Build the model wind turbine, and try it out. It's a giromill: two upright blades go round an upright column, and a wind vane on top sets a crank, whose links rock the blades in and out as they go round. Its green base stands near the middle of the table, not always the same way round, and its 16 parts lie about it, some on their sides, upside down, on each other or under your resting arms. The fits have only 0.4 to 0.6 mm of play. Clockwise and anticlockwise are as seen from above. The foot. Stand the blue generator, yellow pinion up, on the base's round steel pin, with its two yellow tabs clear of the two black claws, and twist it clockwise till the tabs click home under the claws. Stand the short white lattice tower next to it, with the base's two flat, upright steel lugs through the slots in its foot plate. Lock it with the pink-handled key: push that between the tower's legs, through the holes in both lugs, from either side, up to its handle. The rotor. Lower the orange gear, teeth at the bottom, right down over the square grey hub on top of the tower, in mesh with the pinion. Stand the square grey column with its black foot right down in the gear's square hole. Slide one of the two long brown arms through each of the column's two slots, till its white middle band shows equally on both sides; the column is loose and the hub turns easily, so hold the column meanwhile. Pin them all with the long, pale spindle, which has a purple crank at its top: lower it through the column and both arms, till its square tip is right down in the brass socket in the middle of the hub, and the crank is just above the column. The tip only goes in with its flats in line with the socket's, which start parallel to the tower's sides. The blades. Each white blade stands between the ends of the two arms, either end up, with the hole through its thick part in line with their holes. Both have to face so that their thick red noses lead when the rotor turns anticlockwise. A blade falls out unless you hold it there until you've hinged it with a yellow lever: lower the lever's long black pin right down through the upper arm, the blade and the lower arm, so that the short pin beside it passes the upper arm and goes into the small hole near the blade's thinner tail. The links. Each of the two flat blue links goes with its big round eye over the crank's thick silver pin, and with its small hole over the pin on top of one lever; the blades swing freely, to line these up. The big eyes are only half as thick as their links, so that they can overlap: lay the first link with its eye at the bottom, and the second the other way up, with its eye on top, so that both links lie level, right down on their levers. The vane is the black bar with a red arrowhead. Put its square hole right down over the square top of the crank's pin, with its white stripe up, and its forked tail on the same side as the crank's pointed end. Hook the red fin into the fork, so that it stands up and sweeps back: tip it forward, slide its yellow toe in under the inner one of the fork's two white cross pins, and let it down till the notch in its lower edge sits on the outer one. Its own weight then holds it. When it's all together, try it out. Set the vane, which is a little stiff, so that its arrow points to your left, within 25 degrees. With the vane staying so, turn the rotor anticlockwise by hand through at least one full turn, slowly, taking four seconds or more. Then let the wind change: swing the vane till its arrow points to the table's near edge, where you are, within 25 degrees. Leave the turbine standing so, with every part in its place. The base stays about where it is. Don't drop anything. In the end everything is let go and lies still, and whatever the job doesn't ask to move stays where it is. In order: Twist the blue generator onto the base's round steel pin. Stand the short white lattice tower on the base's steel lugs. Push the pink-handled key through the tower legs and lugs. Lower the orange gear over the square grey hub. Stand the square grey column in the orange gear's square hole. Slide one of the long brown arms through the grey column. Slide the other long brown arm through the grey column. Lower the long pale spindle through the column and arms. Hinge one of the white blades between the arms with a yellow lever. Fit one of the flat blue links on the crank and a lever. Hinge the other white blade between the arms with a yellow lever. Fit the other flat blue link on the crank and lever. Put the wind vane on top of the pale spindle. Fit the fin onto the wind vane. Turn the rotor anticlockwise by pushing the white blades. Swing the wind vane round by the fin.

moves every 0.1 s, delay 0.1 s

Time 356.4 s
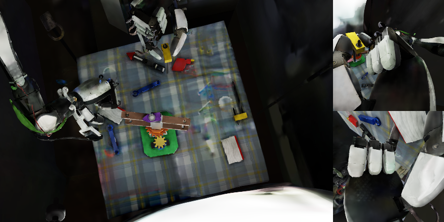C578 R460772311501600501440501420049 L504692324521551416403501477014

R504499504
R504499504
R503499503
R503500503
R503499503501499499493
R502499503501499499493
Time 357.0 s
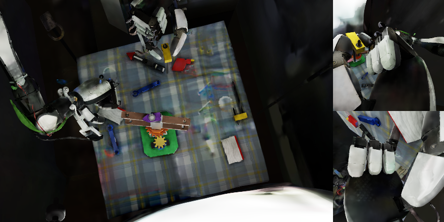C578 R460772311500600500440501420046 L504692324521551416403501477014

R501499502500499499495
R499499500500500500495
R499499499500500500495
R499500498500500500487
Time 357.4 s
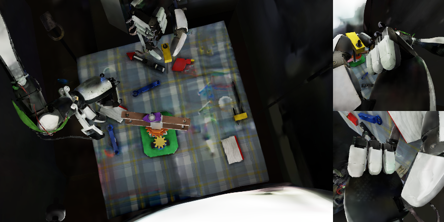C578 R461772312501600501441502419046 L504692324521551416403501477014

hold
R498500498
R498500498
R499500498
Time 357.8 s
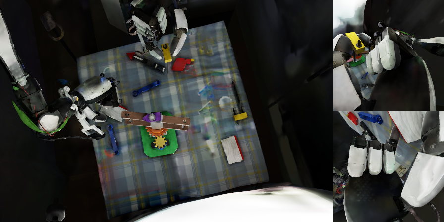C578 R461772312502600502442502419046 L504692324521551416403501477014

R499501499
hold
hold
hold
hold
hold
R500500500
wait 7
R500489500
R500477500
R498470500
R498465495
R494477494
